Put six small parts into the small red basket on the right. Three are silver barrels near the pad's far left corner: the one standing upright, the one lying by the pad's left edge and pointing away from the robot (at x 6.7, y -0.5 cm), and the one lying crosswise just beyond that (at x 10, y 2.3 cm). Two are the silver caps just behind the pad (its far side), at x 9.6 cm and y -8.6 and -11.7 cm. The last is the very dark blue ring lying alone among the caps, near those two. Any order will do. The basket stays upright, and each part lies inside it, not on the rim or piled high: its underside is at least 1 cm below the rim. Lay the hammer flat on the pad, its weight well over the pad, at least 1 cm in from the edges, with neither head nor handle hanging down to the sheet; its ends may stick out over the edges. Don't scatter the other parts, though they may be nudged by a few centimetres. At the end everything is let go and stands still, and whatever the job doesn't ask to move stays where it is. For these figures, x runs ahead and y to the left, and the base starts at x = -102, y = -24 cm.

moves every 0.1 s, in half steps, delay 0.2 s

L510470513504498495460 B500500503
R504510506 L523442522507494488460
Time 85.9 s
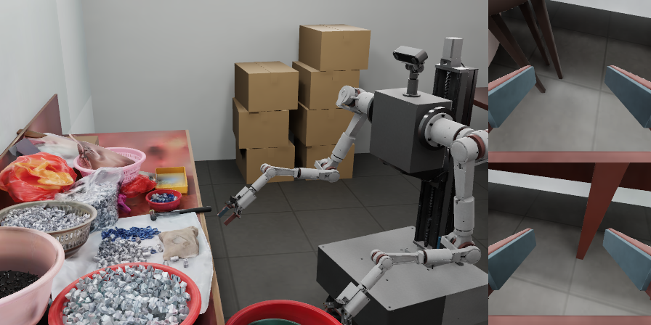C520 R477772789428563471463500593078e613737850 L569789612431567473461498592079e707740663 E500532

R504510506 L526422532510492487460
R502508505 L526412536510490485477
R503506503 L525408534510490485493
L522402532512490485500
L513400520512492485500
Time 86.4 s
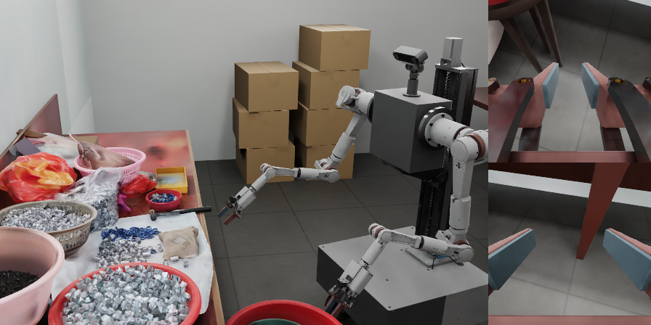C520 R477772789428563471463500593078e613737850 L576773620443578475455496589029e700740666 E500532

L504396512510492487500
L499394504510490485500
L496392499510490485500
L491394475510492487500
L487400456510492487500e383430436
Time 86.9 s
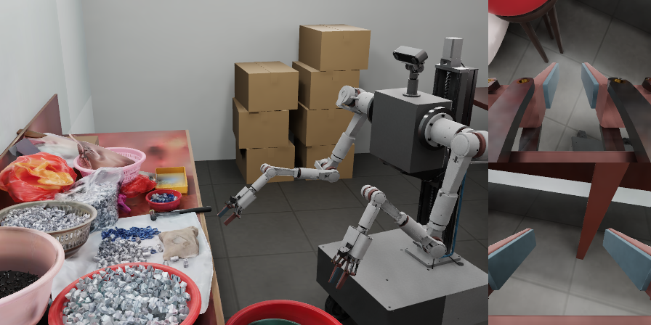C520 R477772789428563471463500593078e613737850 L581747625459589479447496585028e673734663 E500532

L486410438510490487500e395422428
L485418423510490485500
L486426415510490485500
L486432411510490485500
L486434411510490485500
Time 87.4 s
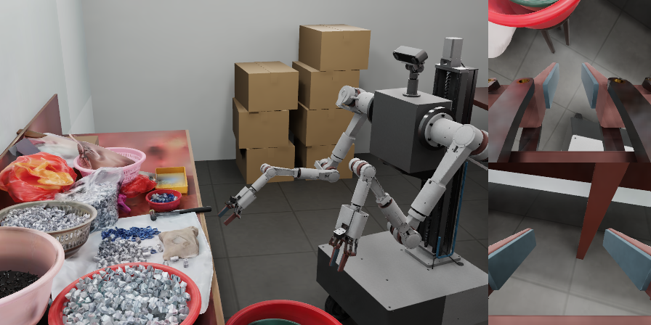C520 R477772789428563471463500593078e613737850 L578724612474595485440496580028e646715648 E500532

L488436411510490485500
L489440409510490485500
L491438410510490485500
L490438412511490483500
L490436412510490485500
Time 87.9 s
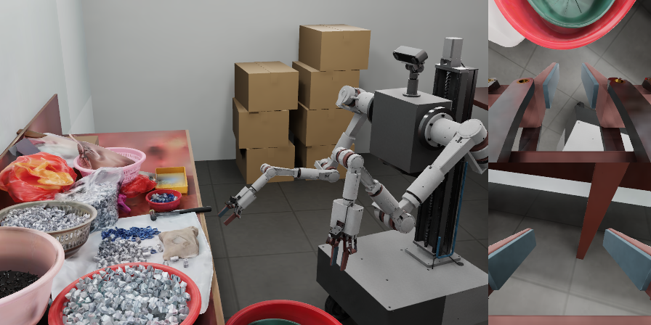C520 R478772789428563471463500593078e613737850 L575709588491599493433499574028e632691630 E500532

L497462449507494492500
L501484486
hold
hold
hold
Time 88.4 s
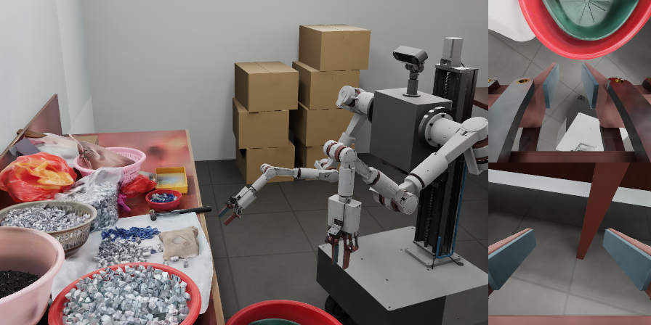C520 R478772789428563471463500593078e613737850 L573699574499600498429501570028e628670619 E503532

E660531
E660531
E614511
E544501
E508500
hold
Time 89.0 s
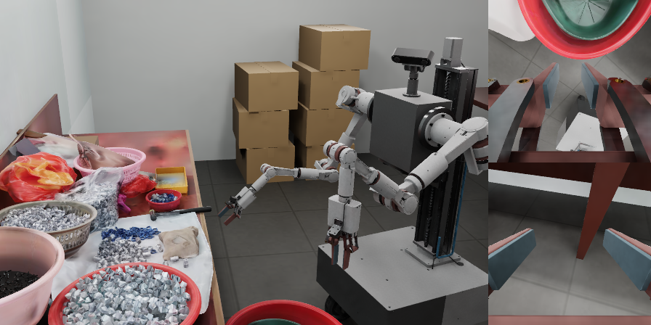C520 R478772789428563471463500593078e613737850 L573700574499600499429500570028e628670619 E531538

hold
B504497497
B509495494
B513493491
B516491490
B517491490
B517490489
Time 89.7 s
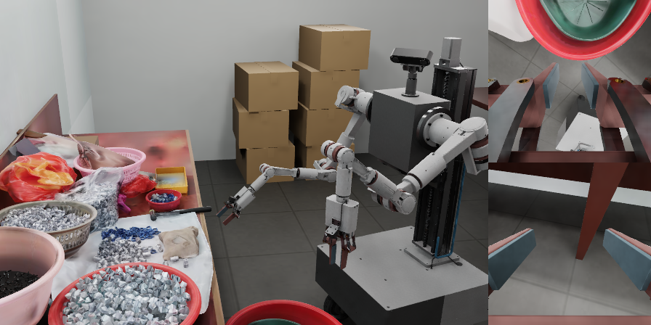C520 R476772790428563472463500593078e612737850 L570700575499600499429500570028e626670619 E532538

B517491489
B518490489
B518491489
B518490489
B518490489
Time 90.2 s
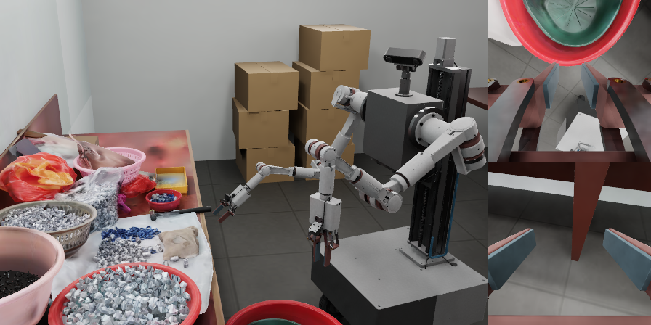C520 R470772796427563474466500594078e608737853 L559700579499600499431500572028e616670621 E532538

B517490489
B517490489
B517491489
B517491489
B518491489
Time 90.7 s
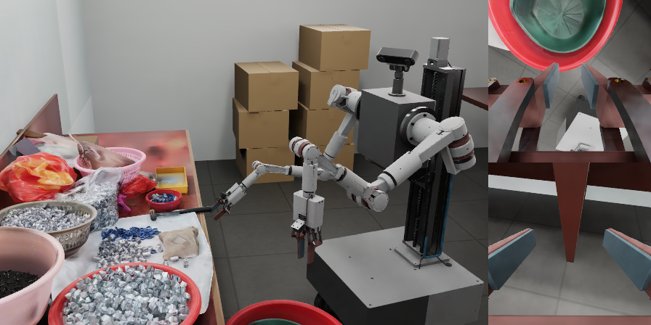C520 R465772803426563476468500595078e604737856 L548700583499600499433500574028e606670624 E532538

B518491489
B518490489
B518490489
B517490489
B517491489
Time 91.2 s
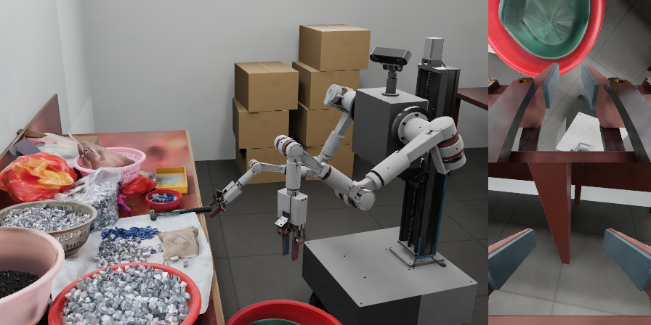C520 R460772809426563477471500596078e600737858 L537700587499600499435500576028e596670627 E532538

B517491489
B517491489
B518491489
B518490489
B518490489
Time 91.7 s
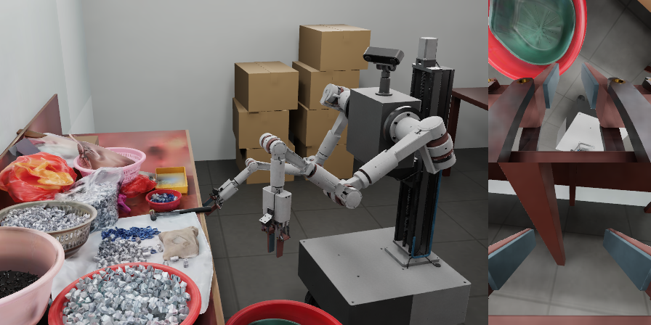C520 R455772816425563479473500596078e597737861 L526700592499600499437500577028e586670630 E532538

B518490489
B517491489
B517491489
B517491489
B517491489
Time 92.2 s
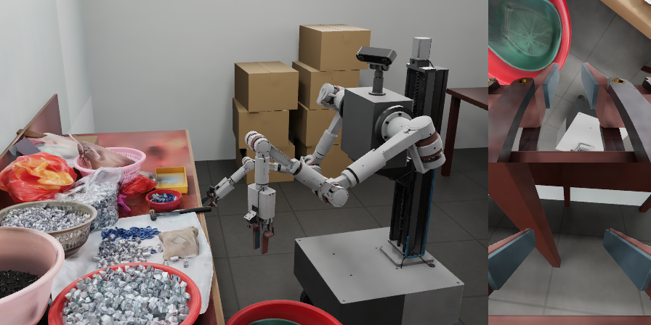C520 R450772822425563481476500597078e593737864 L516700597499600499439500579028e576670633 E532538

B518491489
B518491489
B518490489
B518490489
B518490489
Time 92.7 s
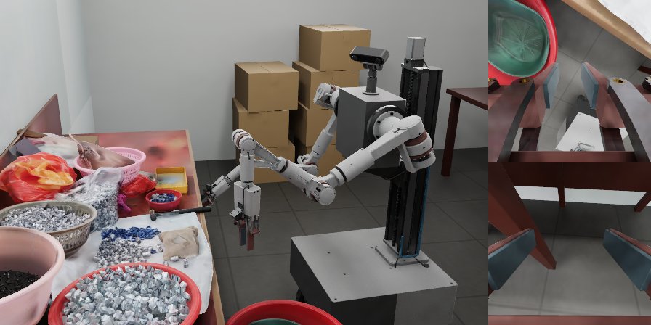C520 R446772829424563483478500598078e590737867 L505700602499600499441500581028e567670637 E532538

B517491489
B517491489
B517491489
B518491489
B518491489
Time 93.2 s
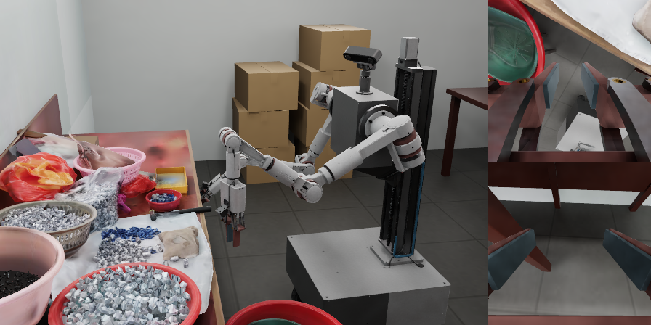C520 R441772836424563485481500598078e586737871 L495700607499600499443500582028e557670641 E532538

B518491489
B518490489
B517490489
B517490489
B517491489
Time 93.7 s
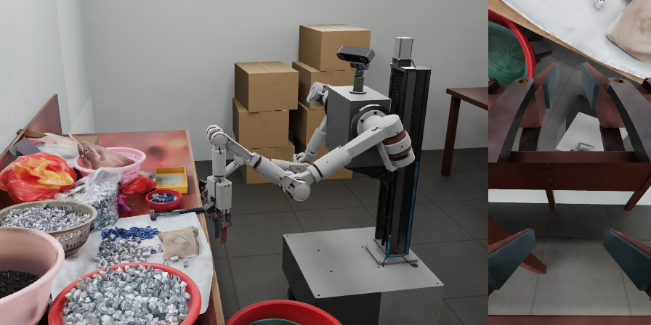C520 R437772843424563487484500599078e583737874 L484700613499600499445500584028e548670645 E532538

B518491489
B518491489
B518491489
B518491489
B518491489
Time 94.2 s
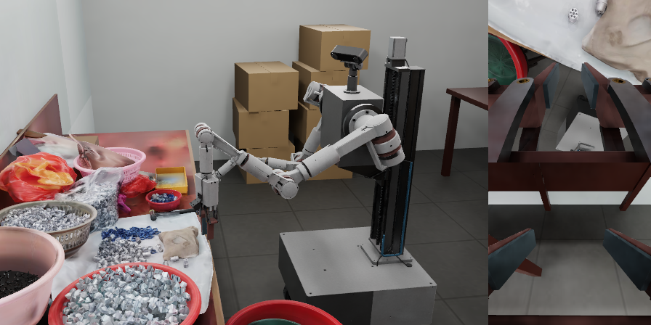C520 R433772850423563489486500599078e580737877 L474700619499600499448500585028e539670649 E532538

B517491489
B517491489
B517491489
B518491489
B518490489
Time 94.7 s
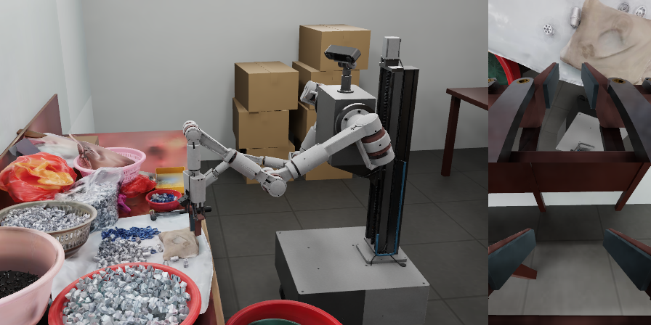C520 R429772858423563492489500599078e577737880 L464700625499600499450500586028e529670654 E532538

B518490489
B518490489
B518491489
B518491489
B518491489
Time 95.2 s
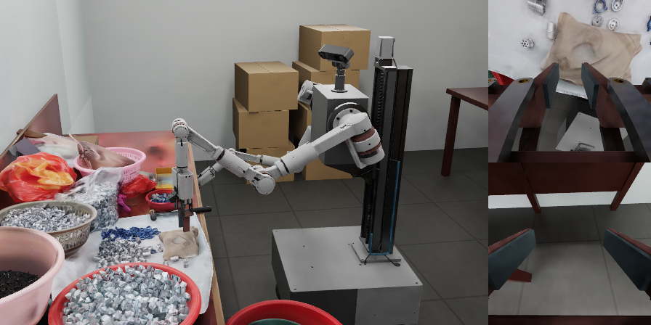C520 R426772865423563494492500600078e573737884 L454700632499600499452500588028e520670659 E532538

B517491489
B517491489
B517491489
B518491489
B518491489
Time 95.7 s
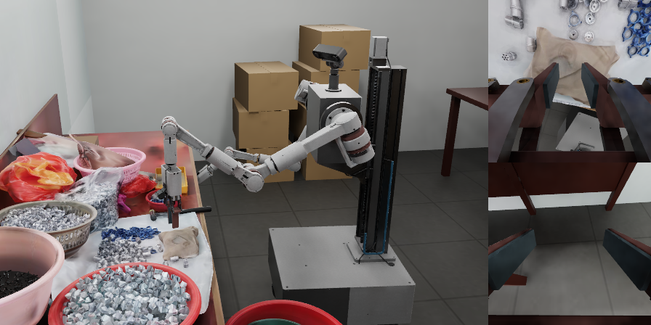C520 R422772873423563496494500600078e570737888 L445700639499600499454500589028e511670664 E532538

B518491489
B518491489
B518491489
B517491489
B517491489
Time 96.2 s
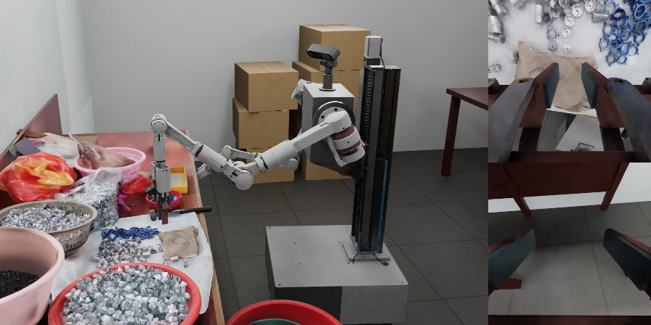C520 R419772880423563498497500600078e568737891 L435700646499600499457500590028e503670669 E532538

B517491489
B518491489
B514493492
B509495495
B505498497
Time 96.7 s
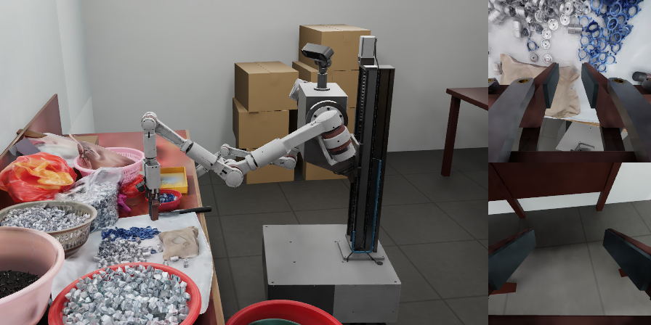C520 R416772888423563500500500600078e565737895 L426700653499600499459500591028e495670674 E532538

hold
hold
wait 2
L504504490500498500500e504506486
L511518467499492502500e519520451
L523534444499486502500e536534414
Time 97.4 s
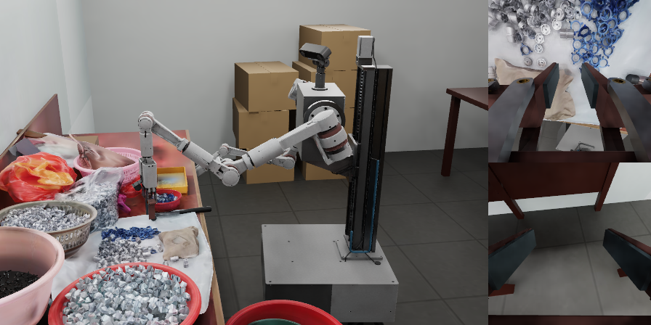C520 R415772890423563500500500600078e564737896 L424700655499600499460500592028e493670674 E532538

L537542440500486500500e550536399
L543540449499490497500e549530408
L534530467498494496500e535518439
L516512482e516506474
L503502495
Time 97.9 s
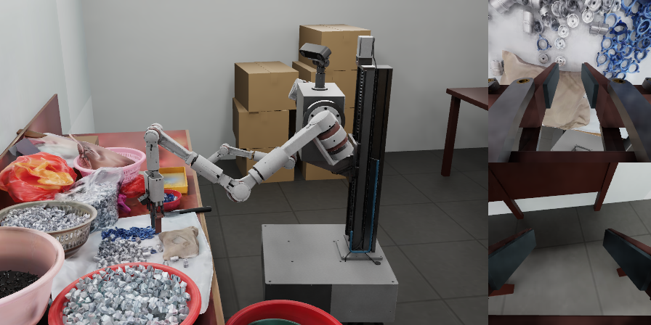C520 R416772891423563501501500600078e565737896 L431708644499600500451500587028e501677656 E532538

hold
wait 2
L490508496
L483516494501502498500
L488510497
L496514500
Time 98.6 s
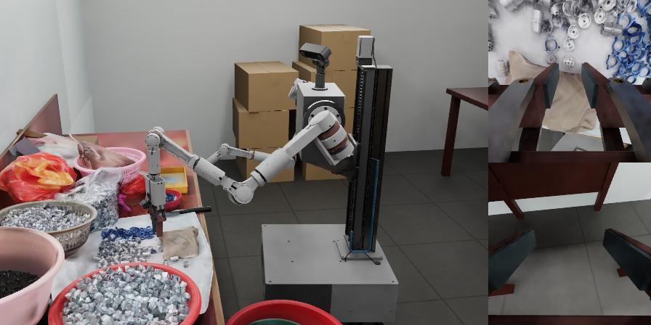C520 R416772890423563500500500600078e564737896 L431710642499600499450501587028e503678653 E532538

L500524500
L502528501
L502528501
L503528499
L502528501
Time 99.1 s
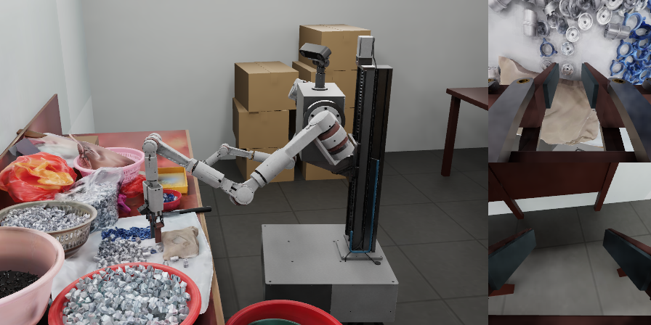C520 R416772890423563500500500600078e564737896 L430716642500600499451501587028e504679653 E532538

L502528501
L503520499
L500508500500500500479
L500504500500500500479
L502506501501500498487
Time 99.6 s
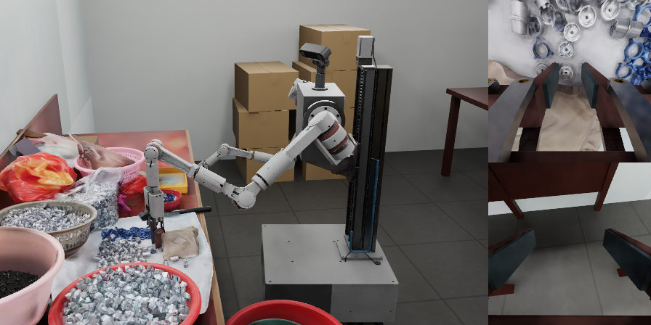C520 R416772890423563500500500600078e564737896 L430720642499600499451500587024e505682653 E532538

L504508505503500499493
L502502501500500500493
L502504501501500498493
L498482499
L495462497
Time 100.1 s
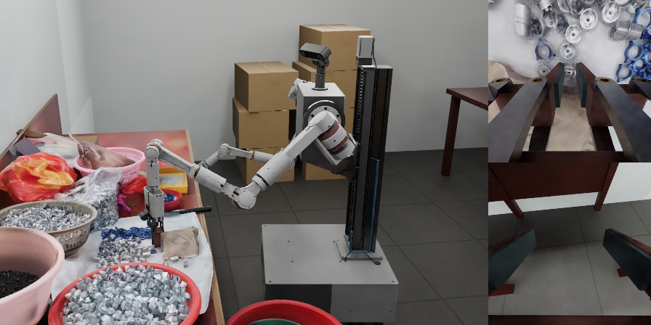C520 R416772890423563500500500600078e564737896 L430720641498600499451500587015e505682653 E532538

L493428500
L497402505
L491404537
L490416566
L494454543
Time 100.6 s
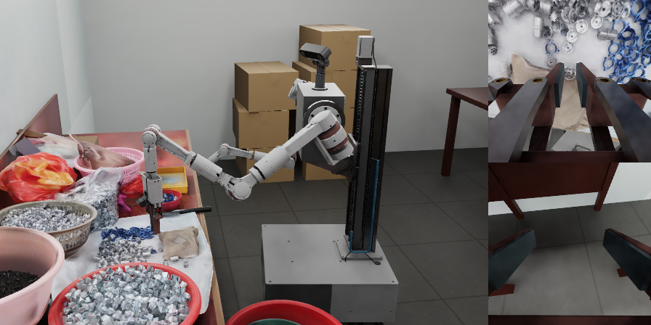C520 R415772890423563500500500600078e564737896 L430705643500600499450501587015e501673653 E532538

L495488511
hold
hold
hold
L482508536498512503490e495508516
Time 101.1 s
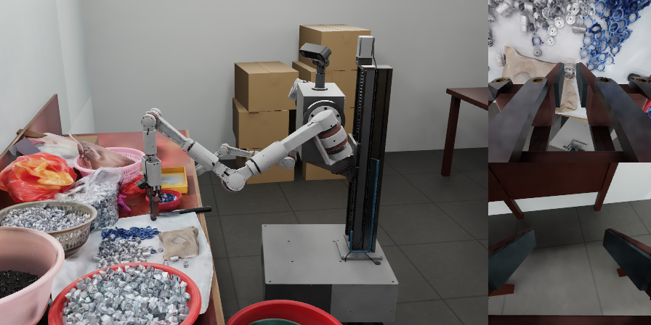C520 R416772890423563500500500600078e564737896 L428696652499600500452499588015e496669660 E532538

L445526631495546511490e484524556
L421542743496580521490e477540598
L434546812499596525490e479548621
L472536807500590523490e488540615
L498520715502558515490e495526580
L506508586501522506490e499510532
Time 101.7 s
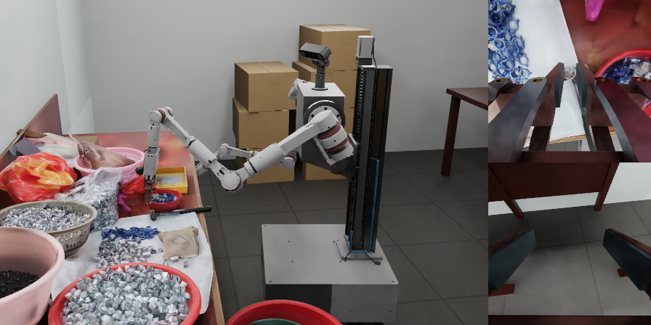C520 R415772890423563500500500600078e564737896 L414704704483599503509499600015e493676676 E532538

L502502515
hold
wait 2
L503512499
L505524499
L508526495
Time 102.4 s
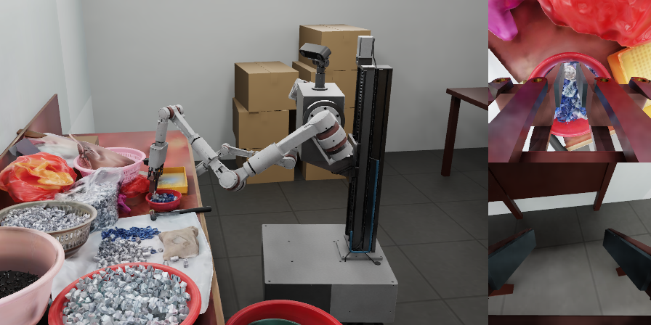C520 R416772891423563501501500600078e565737896 L414706726480598508528498596015e492679686 E532538

L509526496
L508528498
L505524499
L504512498501500498517
L501504498500500500517
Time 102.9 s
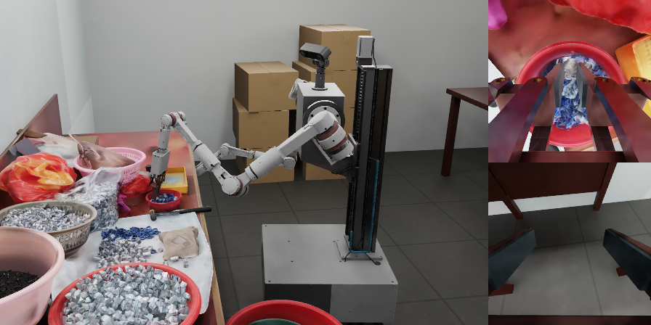C520 R416772891423563501501500600078e565737896 L416713725480598508528498596015e494684685 E532538

L500500500500500500514
hold
hold
hold
hold
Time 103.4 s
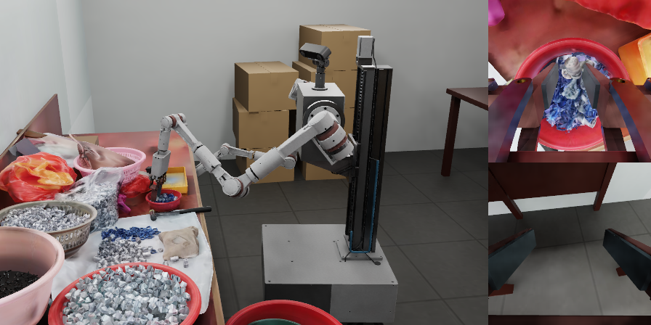C520 R416772891423563501501500600078e565737896 L416714724480598508528498596030e494684685 E532538

L500470500
L500440500
L503418483
L510410469
L505446480
L498486496
hold
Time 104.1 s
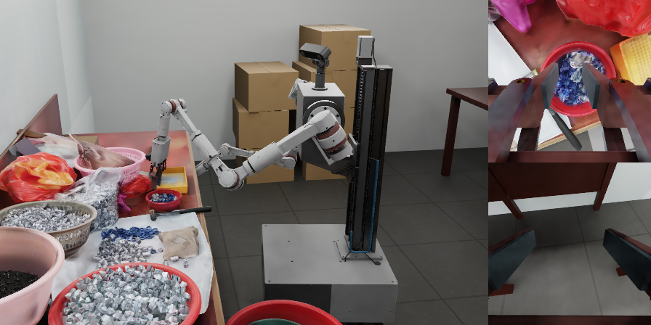C520 R416772891423563501501500600078e565737896 L418698720480598507528498596030e491677683 E532538

hold
L499512448498490496500e505504477
L502540319497468486500e521512419
L526562191497446477500e544514363
L524538290498464485500e533508408
L551528285498460485500e541500406
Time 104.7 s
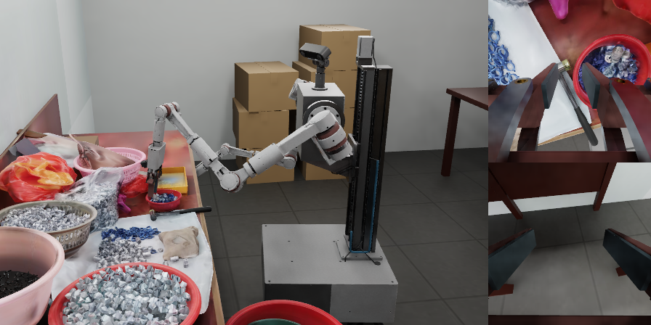C520 R416772892423563501501500600078e565737896 L418702694486599504512498599030e494676674 E532538

L588530228500450481500e560498380
L579516283500460488500e551496405
L535504416500484496500e520496463
L507500485
hold
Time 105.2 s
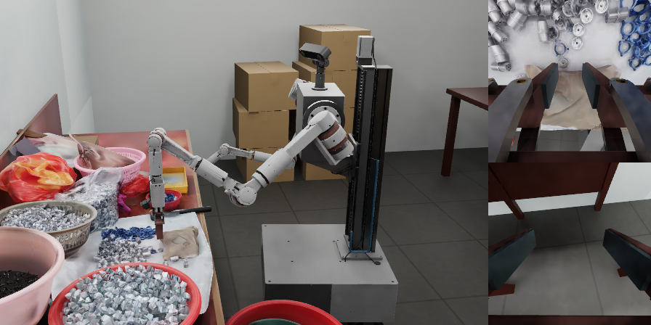C520 R415772890422563500500500600078e565737896 L435709636499600499475500597030e505677647 E532538

hold
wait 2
L491508499
L483516497
L489510498
L498514499
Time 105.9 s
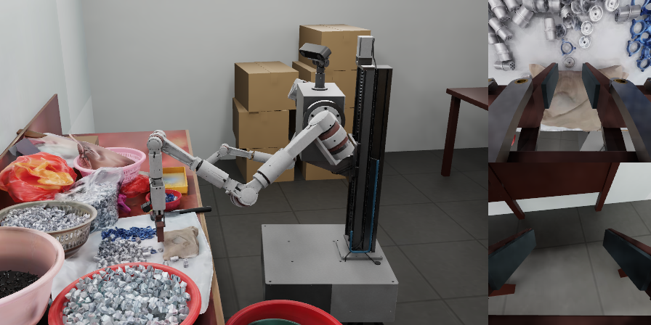C520 R415772889422563500500500600078e564737896 L434711635499600500475500597030e506677646 E532538

L500524500
L502530501
L503528499
L503528499
L502528501
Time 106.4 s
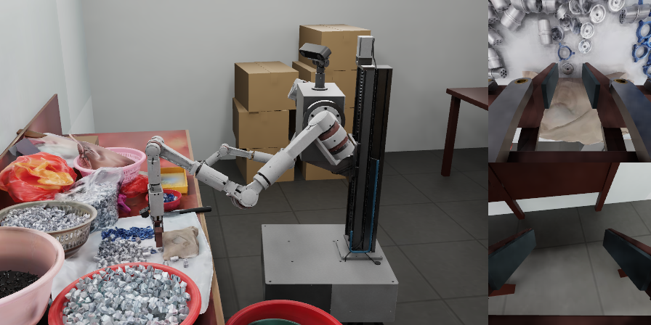C520 R415772889422563500500500600078e564737896 L433716635499600500475500597030e507679647 E532538

L502528501
L502520501
L502508501498498499477
L500502500500498500477
L500502500500500500485
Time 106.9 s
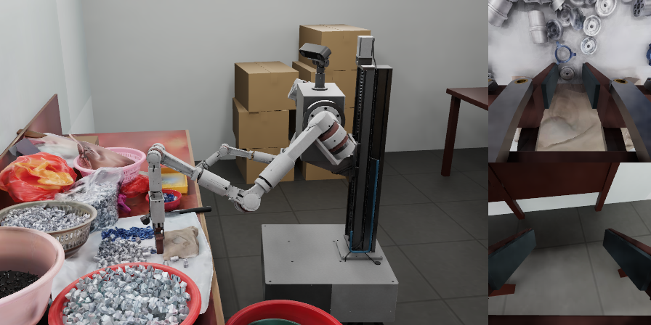C520 R415772889422563500500500600078e564737896 L433721635499600500475500597026e509682647 E532538

L502504497500500500490
L500500500500500500490
L500502500500500500490
L497482498
L493460496
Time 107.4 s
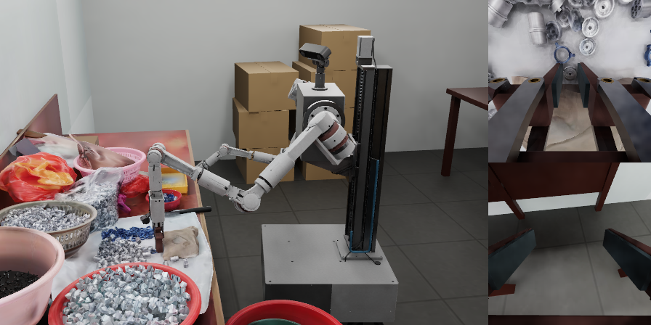C520 R415772889422563500500500600078e564737896 L433721635499600499475500597018e508682647 E532538

L494428501
L496400507
L494404536
L489416566
L491454544
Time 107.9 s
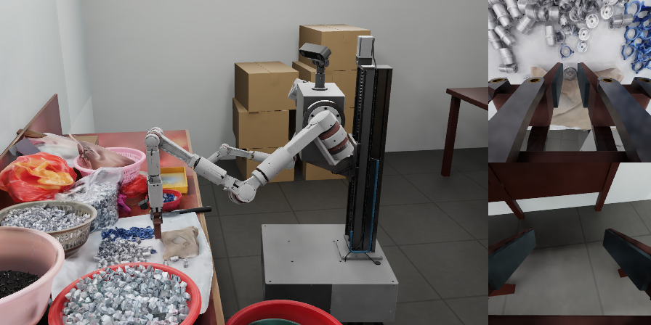C520 R415772889422563500500500600078e564737896 L433706636500600499474501597018e504674648 E532538

L495488511
hold
hold
hold
L489502529498506503490e496504510
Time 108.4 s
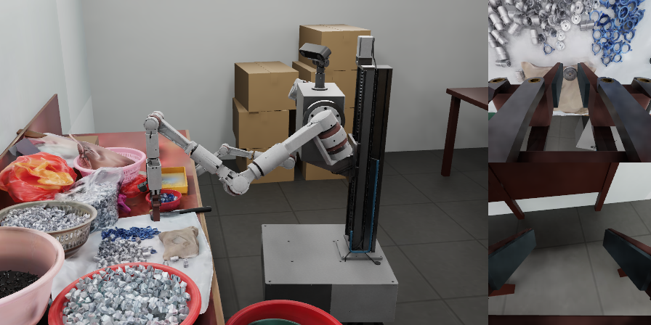C520 R416772890422563500500500600078e564737896 L431697645499600500476500597018e500669653 E532538

L463510606494526510490e490520531
L448520706491552518490e484536556
L471532783495568523490e484548572
L515542810502574520490e489552575
L553540780506568513490e493542569
L554524679505544508490e496526545
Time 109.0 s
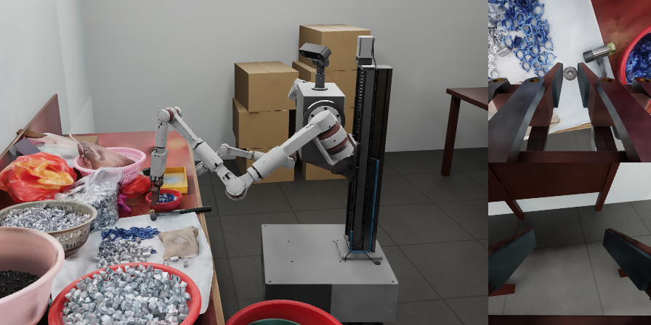C520 R415772889422563500500500600078e564737896 L424702692483599499515503599018e497676663 E532538

L526510568502516501490e498510518
L504502512
hold
hold
hold
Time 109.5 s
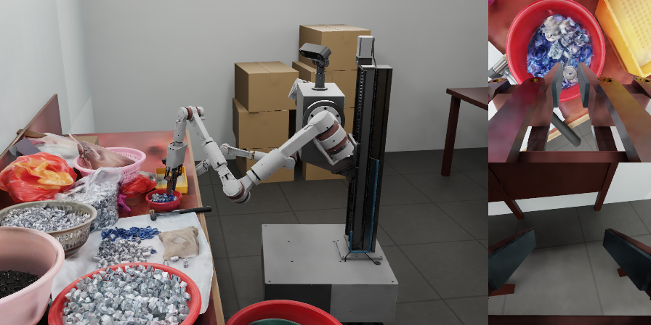C520 R416772890422563500500500600078e565737896 L432706725480598508541501591018e496682672 E532538

L500512500
L499524502
L497528501
L498528499
L500530500
L500522500
L500508500500502500514
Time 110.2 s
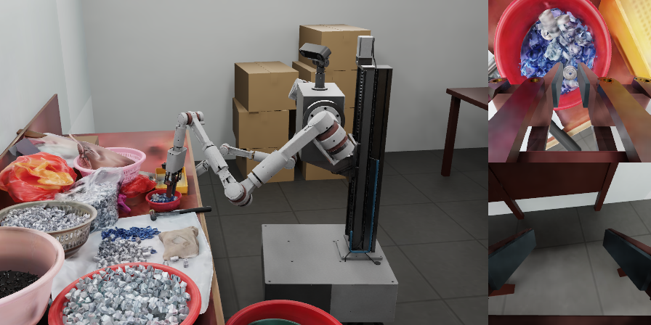C520 R416772890422563500500500600078e565737896 L431712726480598508541501591018e497684672 E532538

L500502500500502500510
L500502500500500500508
hold
hold
hold
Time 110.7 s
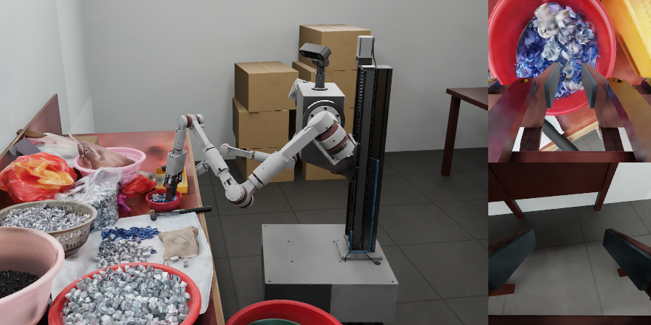C520 R416772890422563500500500600078e565737896 L431714726480598508541501591027e498685671 E532538

L500470500
L500440500
L505418484
L511410467
L505446480
L498486496
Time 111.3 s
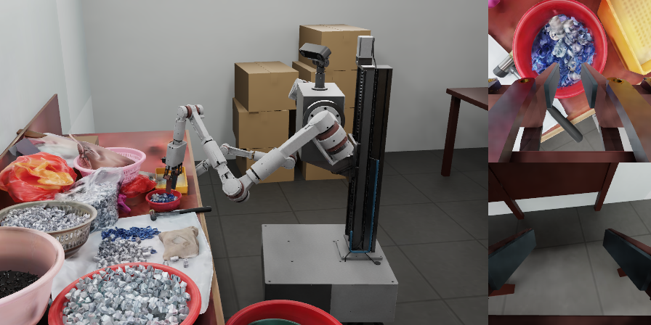C520 R416772890422563500500500600078e565737896 L432702723481598507541501591027e495680672 E532538

hold
hold
L486504461499490497500e503500488
L457518363498464492500e514498455
L448534252498436485500e528494419
L473544179499420478500e540490400
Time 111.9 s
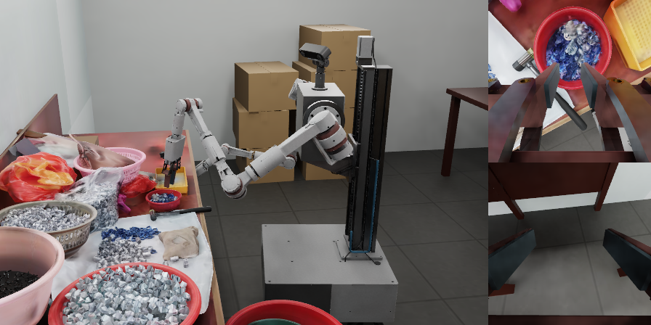C520 R416772891422563500501500600078e565737896 L429698714481598506535501594027e495676668 E532538

L517548168502418478500e547488400
L550540221505432480500e545488415
L547526330504458486500e529490448
L522508436500484496500e512496479
L505502489
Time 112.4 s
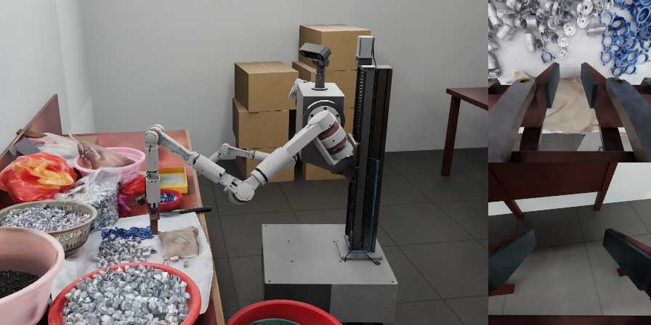C520 R416772891422563500501500600078e565737896 L430708639498600499471501596027e504673647 E532538

hold
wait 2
L500508500
L497516501
L497524501
L500528500
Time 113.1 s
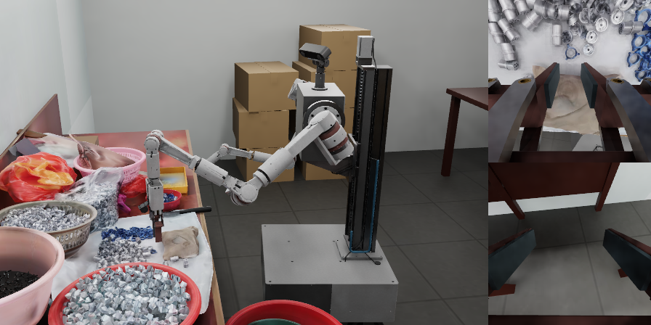C520 R415772889422563500500500600078e564737896 L433710633499600499466501594027e507674644 E532538

L503528499
L502528501
L500528500
L500530500
L500530500
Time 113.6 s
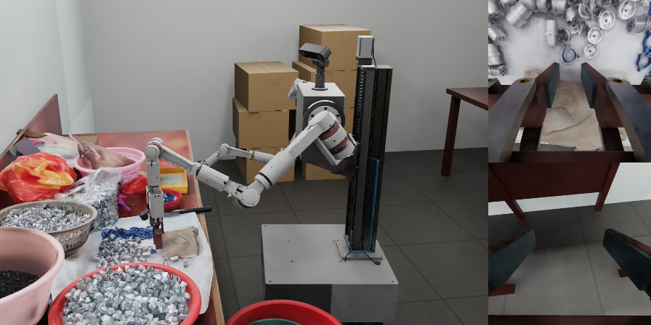C520 R415772889422563500500500600078e564737896 L433717633499600499467500594027e508677644 E532538

L503520499
L490506496
L476502492
L483500494
L497498498500498500481
